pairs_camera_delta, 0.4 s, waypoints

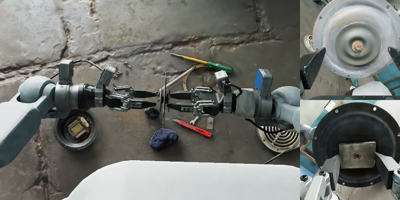R 53 2 942, -100 -4 1, 3 -52 86, 49. L 12 -2 944, 100 4 -2, -3 28 -96, 87. Camera 1192, 0 -24 -97

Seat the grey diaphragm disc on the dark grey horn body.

R: rotation rx=+0.0 ry=+0.0 rz=+0.0 grip=-44 | L: position x=+10 y=+1 z=-2 rotation rx=-0.2 ry=+0.8 rz=+0.0 grip=-41
